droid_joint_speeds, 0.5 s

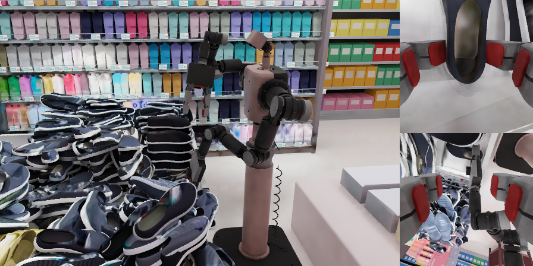R joints 1 114 -142 74 66 -105 -14, 368 9 474, 18 34 -92, -96 -15 -24, 92. L joints -99 -107 147 -86 5 83 -62, 418 68 41, 25 -28 -93, 0 -96 29, 35. Camera 525 1774 1015, -10 -93 -34, -99 10 0

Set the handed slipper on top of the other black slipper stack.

[0.00, 0.00, 0.00, 0.00, 0.00, 0.00, 0.00, 0.13, -0.05, 0.14, -0.26, -0.52, -0.31, 0.20, 0.08, 0.98]
